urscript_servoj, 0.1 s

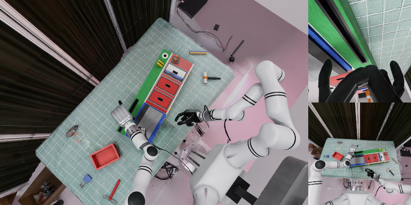R joints 32 -78 15 -130 -7 48 37, 288 -83 118, 63 77 12, 40 -18 -90, 39, tips -24 88 126, -43 119 151, -31 77 82, -45 76 74, -65 69 67. L joints -81 -89 -15 -80 -2 51 52, 538 45 143, 3 -52 -85, 98 -16 13, 100, tips 28 70 139, 41 159 145, 39 79 96, 49 70 65, 58 73 48. Camera 351 26 1123, 10 -11 -99, -77 -63 -1
servoj([0.5576, -1.3622, 0.2584, -2.2675, -0.1291, 0.8401, 0.6483]) # right
rq_move(159) # right
set_thumb([-0.024, 0.088, 0.126]) # right
set_index([-0.043, 0.119, 0.151]) # right
set_middle([-0.031, 0.077, 0.082]) # right
set_ring([-0.045, 0.076, 0.074]) # right
set_little([-0.065, 0.069, 0.067]) # right
servoj([-1.4183, -1.5526, -0.2694, -1.3997, -0.0327, 0.8899, 0.9046]) # left
rq_move(0) # left
set_thumb([0.028, 0.070, 0.139]) # left
set_index([0.041, 0.159, 0.145]) # left
set_middle([0.039, 0.079, 0.096]) # left
set_ring([0.049, 0.070, 0.065]) # left
set_little([0.058, 0.073, 0.048]) # left

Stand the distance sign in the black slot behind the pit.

servoj([0.6416, -1.4316, 0.3110, -2.2466, 0.0443, 0.8446, 0.7271]) # right
rq_move(162) # right
